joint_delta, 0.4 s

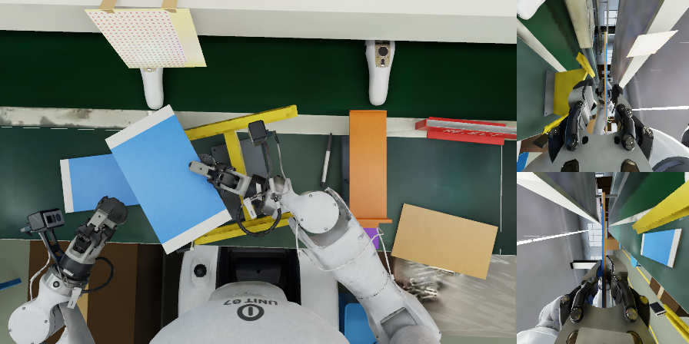R joints 96 74 -125 -115 11 14 30, 327 118 264, 36 93 0, 0 0 -100, 6. L joints 134 -95 -125 -128 -27 -9 -62, 250 277 259, 86 -50 0, 0 0 100, 30. Camera 298 -12 962, 3 1 -100, 0 -100 -1

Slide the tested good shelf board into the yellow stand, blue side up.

R510517484516489501493494 L500500500500500500500501
